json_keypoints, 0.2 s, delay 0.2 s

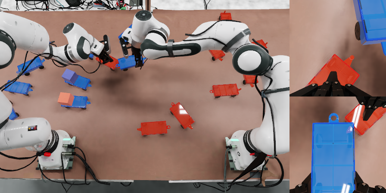R 477 88 113, -4 18 -98, 96 29 2, 72. L 518 251 60, 5 -40 -91, -99 -16 1, 0. Camera -93 17 1041, 34 1 -94, 0 -100 -1
{"right": {"points": [481.1, 66.4, 231.3, 432.6, 74.9, 112.6, 520.7, 101.6, 114.2]}, "left": {"points": [512.2, 299.2, 169.4, 508.3, 249.4, 59.8, 528.0, 252.5, 59.5]}}

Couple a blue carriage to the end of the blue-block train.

{"right": {"points": [502.1, 63.4, 204.6, 471.9, 83.4, 87.2, 523.6, 91.6, 87.0]}, "left": {"points": [512.7, 298.9, 160.6, 508.2, 249.4, 50.9, 528.4, 252.6, 50.5]}}
